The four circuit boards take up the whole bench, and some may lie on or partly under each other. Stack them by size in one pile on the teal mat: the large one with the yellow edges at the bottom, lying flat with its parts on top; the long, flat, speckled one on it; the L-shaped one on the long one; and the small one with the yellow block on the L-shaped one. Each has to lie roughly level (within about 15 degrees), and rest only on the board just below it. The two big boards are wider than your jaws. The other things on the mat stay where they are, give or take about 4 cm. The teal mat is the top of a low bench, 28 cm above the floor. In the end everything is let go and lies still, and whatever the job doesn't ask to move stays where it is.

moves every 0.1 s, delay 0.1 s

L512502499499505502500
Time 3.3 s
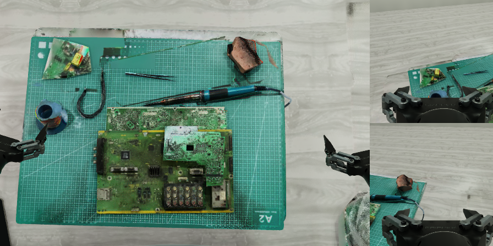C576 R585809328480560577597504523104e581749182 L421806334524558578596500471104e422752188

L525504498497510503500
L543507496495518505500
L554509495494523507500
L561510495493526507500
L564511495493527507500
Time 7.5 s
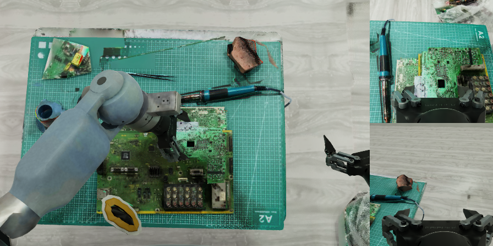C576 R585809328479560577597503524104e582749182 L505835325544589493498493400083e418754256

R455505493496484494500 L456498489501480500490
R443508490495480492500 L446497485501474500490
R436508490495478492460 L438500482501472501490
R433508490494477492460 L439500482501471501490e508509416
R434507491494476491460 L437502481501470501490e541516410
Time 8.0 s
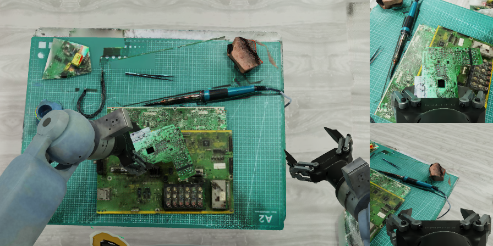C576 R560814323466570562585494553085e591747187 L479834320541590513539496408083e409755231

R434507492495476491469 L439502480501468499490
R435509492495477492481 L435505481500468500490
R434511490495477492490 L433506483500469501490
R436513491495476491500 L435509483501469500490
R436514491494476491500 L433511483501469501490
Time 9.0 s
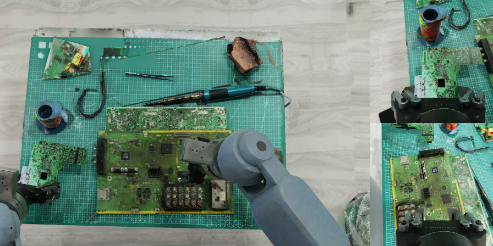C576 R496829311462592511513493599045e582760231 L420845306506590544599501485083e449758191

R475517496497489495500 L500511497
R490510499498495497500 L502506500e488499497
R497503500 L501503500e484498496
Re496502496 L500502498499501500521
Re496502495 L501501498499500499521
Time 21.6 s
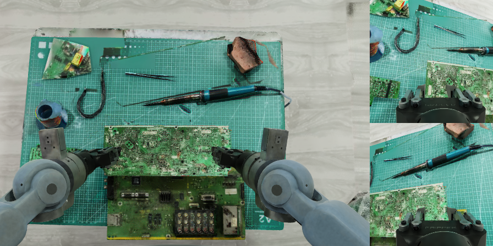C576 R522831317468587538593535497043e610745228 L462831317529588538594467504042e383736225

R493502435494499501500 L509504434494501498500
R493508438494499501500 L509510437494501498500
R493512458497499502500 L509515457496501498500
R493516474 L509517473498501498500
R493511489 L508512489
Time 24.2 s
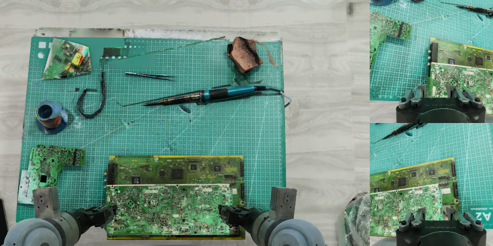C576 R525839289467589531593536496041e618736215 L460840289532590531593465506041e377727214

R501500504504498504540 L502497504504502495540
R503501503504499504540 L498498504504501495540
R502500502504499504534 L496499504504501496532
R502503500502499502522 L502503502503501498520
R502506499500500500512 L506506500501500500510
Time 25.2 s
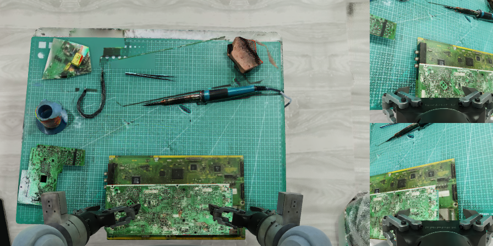C576 R526844291461585536591542500103e618736214 L468844291540584536590457500103e381732213

R490505500 L510506500
R487502500 L511503500
R486500500 L513501500
R488499510 L510499510
R489497519 L508498520
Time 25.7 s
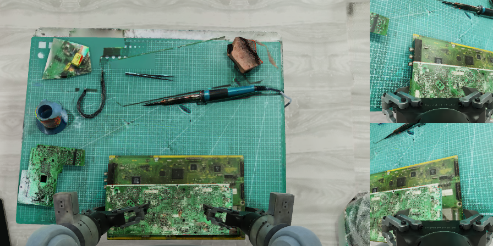C576 R523847291463586536592540499104e616739215 L472847292538585536591459501104e384736213

R488495528 L507496529500501498500
R500500500500500500500 L500500500500500500500
R500500500 L500500500500500500500
R500498502 L501503496
R501499499 L500499506
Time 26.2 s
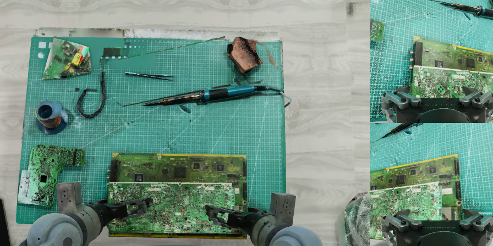C576 R525847290464586536592539499104e616739215 L473847296538586535591459500104e386738215

hold
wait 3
R500493499500501502500 L498495503501500499500
R500487499501501504500 L496489505501501498500
R496489497 L496488510
R490492494 L497491513
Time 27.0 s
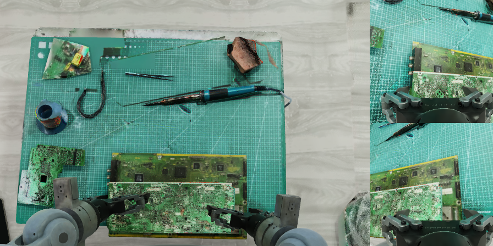C576 R525844290461585537591542499104e617737214 L472844297540585535590457499104e385737217

R486496495 L501494511
R484499496 L504497507
R487500498 L507498502
R490499499 L508498500
R492497501 L508497500
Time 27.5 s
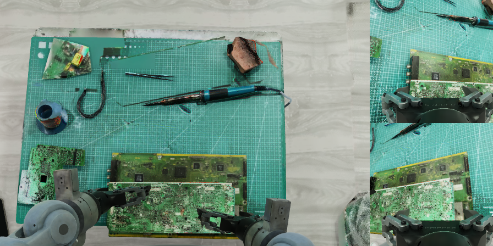C576 R520843288461585537591542498104e615739213 L473843301540585535591458499104e385738218

R491495500 L509496499
R490495509 L508495508
R489495518 L506495517
R488494527 L505495526
R488493531e487513509 L505495528
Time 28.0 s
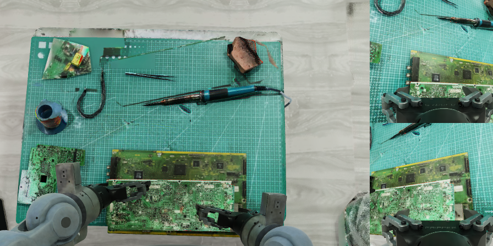C576 R519843291463586536591541498104e614741215 L473843305538586535591459499104e386739220

R490493530e487513508 L505495526
R490493527 L505494524
R495496518 L502497515
R500499507 L500500505e494494510
R507500501 L495500500e490490508
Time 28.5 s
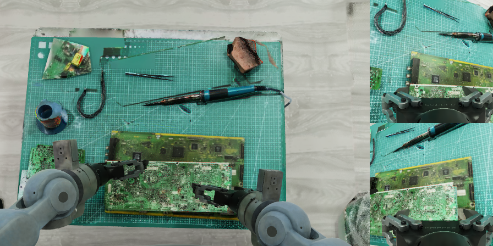C576 R517842302461584537591542499104e610745218 L472842315540585535591458499104e388741225

R514500501 L491499499
R509499501 L492499500
L496499501
hold
hold
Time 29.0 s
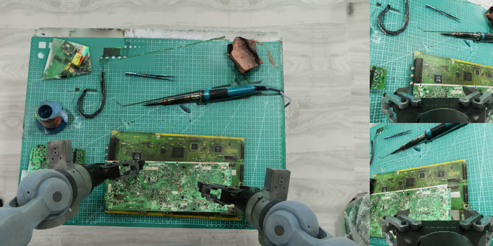C576 R520842302461584537591542499104e613742218 L470842315541584535590457499104e385738227

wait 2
R500489499 L498488499501501503500
R501477498 L497476498502501505500
R510461499 L486466495503502508500
R517452498 L472463491503503510500
R536463502 L455477490503503511500
R549477503 L445493489503503512500
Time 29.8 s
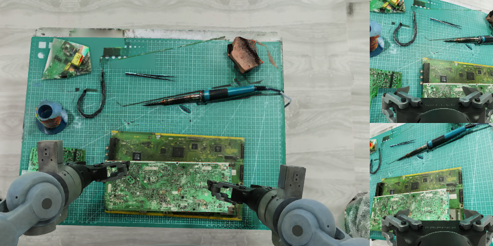C576 R526826301461584537590543498104e620733216 L459829313529588538595470495104e378729225

R558487504 L439506487503502513500
R554487504 L440511488504502513500
R540489503 L443516487503502512500
R528491502 L446519486502502511500
R512495500 L459518489501502509500
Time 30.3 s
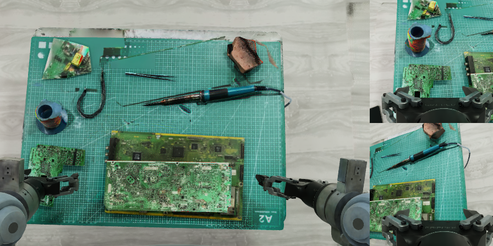C576 R550819303461584537590543499104e633712216 L430832308511589543599492490104e369714222

R505498501 L472516491500501507500
L487509496500500503500
L495504498
hold
hold
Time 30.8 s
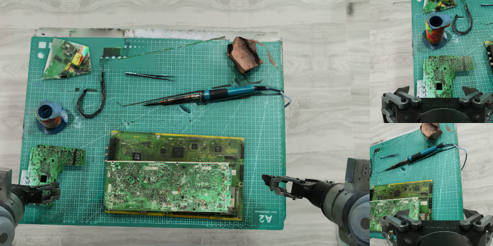C576 R552818303461584537590543499104e635709216 L420837305505590544599500489104e368712222

hold
L500512501
L500524503
L500528503
L498526504
L499517502
L499509501
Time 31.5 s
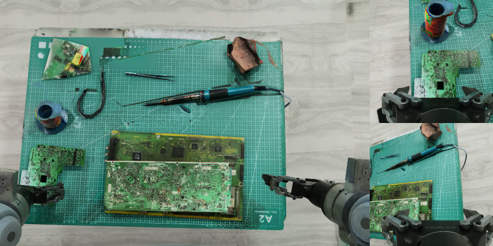C576 R552818303461584537591543499104e635709216 L420848306505590544599500489104e372720221

L500503502500501500460
L500501502500501500460
L500500501500500501460
L500500500500500500460
L500500500500500500460
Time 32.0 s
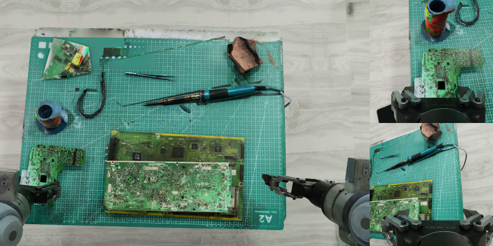C576 R552818303461584537590543499104e635709216 L420849307505590544599500489084e372721222

L500500500500500500460
L500488500
L500476500
L501470502
L502472501
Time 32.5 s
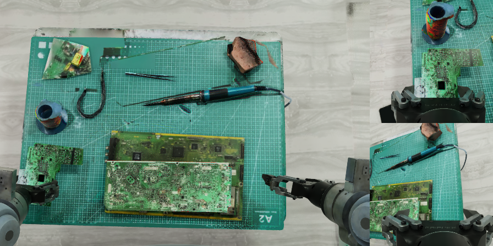C576 R552818303461584537590543499104e635709216 L419844306505590543599500489084e371718222

L502484500e496491496
L501494500e500499495
hold
hold
L502499501
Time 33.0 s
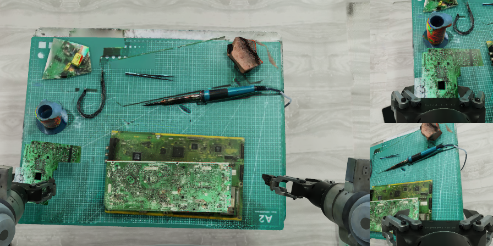C576 R552818303461584537590543499104e635709216 L419838306505590543599500489084e369714221

L502499501
hold
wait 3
L512496500500503500490
L524491499500506500490
L544487499501510499490
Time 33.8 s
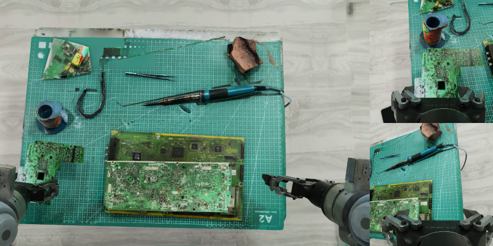C576 R552818303461584537590543499104e635709216 L423837306506590543599500486084e370715221

L556487499500512499490
L565490498500513499490
L567492501501514499490
L568496499500515498490
L567498500500514499490
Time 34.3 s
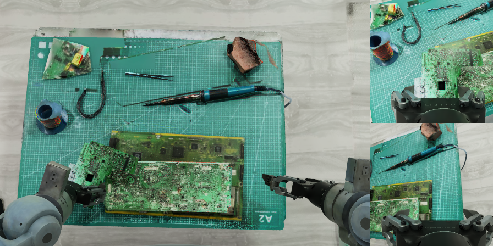C576 R552818303461584537590543499104e635709216 L452833305516590540593500463084e376726225

L566501499500514499490
L567503499500514499490e525527531
L560508499500513499490e524522535
L556510500500513499490
L536513500500510500490
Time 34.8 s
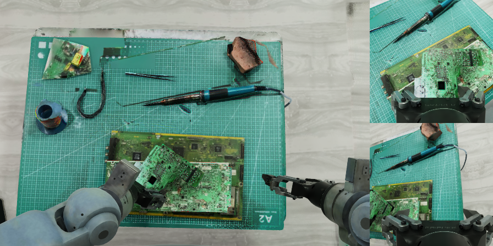C576 R552818303461584537590543499104e635709216 L486834304528590535580498441084e388740236

L522513500500506500490
L506513501e503497522
L502509500e498492523
L496505502
L497504501
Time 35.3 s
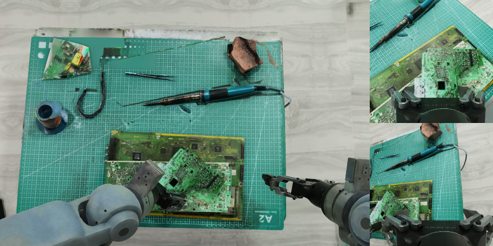C576 R552818303461584537590543499104e635709216 L495839304531589532576498435084e393743246

L498503501500500501521e498495510
L498501501500500500521e498495510
L498500502501500500518
L497501500500500501506
L498501499
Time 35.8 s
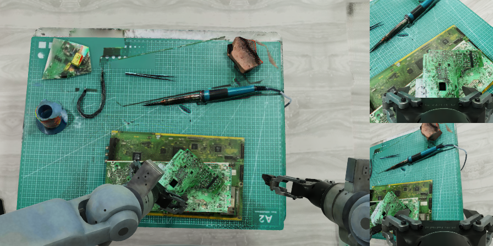C576 R552818303461584537590543499104e635709216 L494840305531589533575498434103e392742248

hold
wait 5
L499488500500499500500
L498476500500498500500
L487467513500497500500
L477465525499496501500e481474517
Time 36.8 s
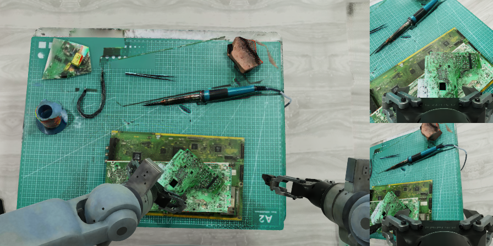C576 R552818303461584537590543499104e635709216 L493834305529590532577498436103e390740249

L466476544501495501460e482469525
L463487554501496501460
L457499554500495502462
L457500557500495502481
L456503555500495503493e496480521
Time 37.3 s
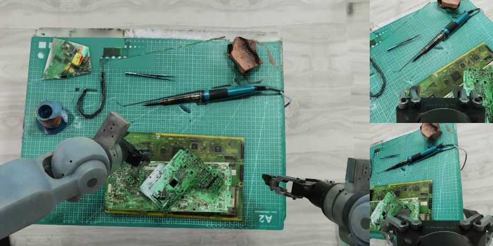C576 R552818303461584537590543499104e635709216 L477826326526591533581497442060e384728257

L456504556500494503500e498480524
L456506555500495502500
L456506555500494502500
L457508554499494502500
L459509553499495502500e511489527
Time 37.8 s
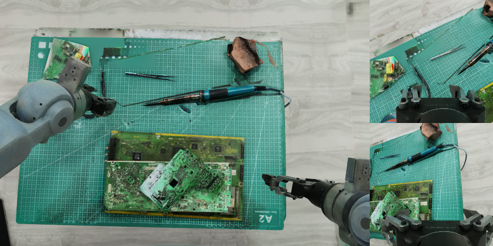C576 R552818303461584537590543499104e635709216 L456829352522592534586498449056e384721267

L457510551500495503500e513488528
L459511548500495503500
L469510536500496502500
L477508526500497501500
L487505512e507494512
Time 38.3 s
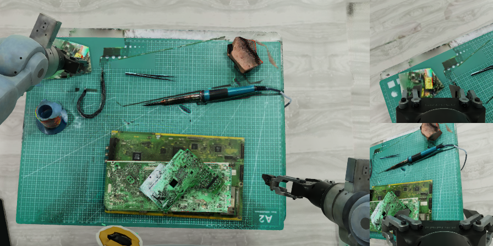C576 R552818303461584537590543499104e635709216 L440833374517592534590500456056e390719278

L494502505e502494507
L497501501
hold
hold
hold
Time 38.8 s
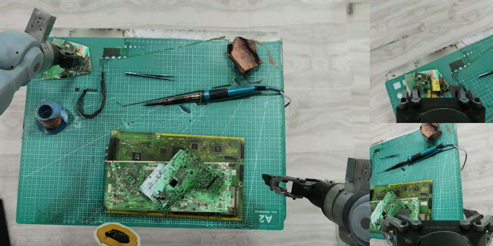C576 R552818303461584537590543499104e635709216 L437834376517592534590500457056e392718280

hold
L501512501
L502523503
L501530501
L498529501499501501500
L496519500e512502509
L496510499e506497507
